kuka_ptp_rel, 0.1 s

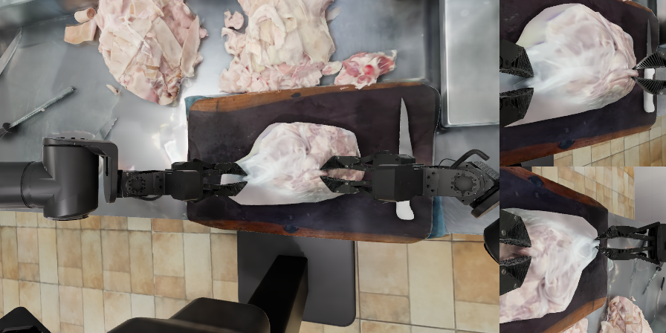R joints -46 -91 83 -117 -40 -15 42, 277 -196 141, 3 82 -57, 100 -3 1, 12. L joints 68 137 46 -135 75 23 0, 265 -6 127, -2 -59 -81, -100 3 0, 14. Camera 300 -219 750, -1 30 -95, -2 -95 -30

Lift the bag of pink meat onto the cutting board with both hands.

R: PTP_REL {A1 0.10, A2 0.46, A3 0.09, A4 0.57, A5 0.15, A6 -0.21, A7 -0.04}
R: GRIP(0.0)
L: PTP_REL {A1 0.40, A2 0.14, A3 -0.04, A4 0.52, A5 -0.41, A6 -0.19, A7 -0.20}
L: GRIP(0.0)
